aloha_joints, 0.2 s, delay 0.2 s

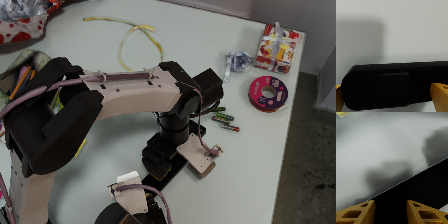R joints 74 60 7 4 27 25, 137 19 26, 60 43 -68, 61 -79 4, 31. L joints -36 113 76 -57 9 77, 258 -38 29, -15 -8 -99, -91 40 11, 83. Camera -76 -125 841, 47 15 -87, 30 -96 0
[-0.629, 1.974, 1.323, -1.000, 0.160, 1.352, 0.88, 1.285, 1.055, 0.125, 0.065, 0.480, 0.433, 0.33]

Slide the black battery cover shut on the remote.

[-0.629, 1.963, 1.328, -0.999, 0.164, 1.355, 0.96, 1.285, 1.055, 0.125, 0.065, 0.480, 0.433, 0.32]
